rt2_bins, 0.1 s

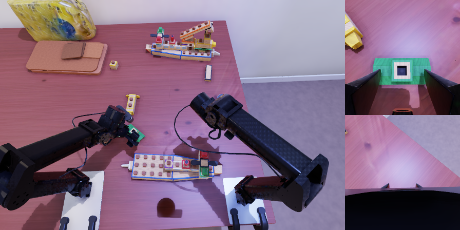R 231 -218 156, 36 -35 -87, -69 -72 0, 49. L 236 147 37, 38 -32 -87, -63 -78 1, 62. Camera -110 -43 851, 47 2 -88, 4 -100 0

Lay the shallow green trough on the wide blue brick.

0 128 128 128 128 128 128 112 129 127 126 128 128 128 76
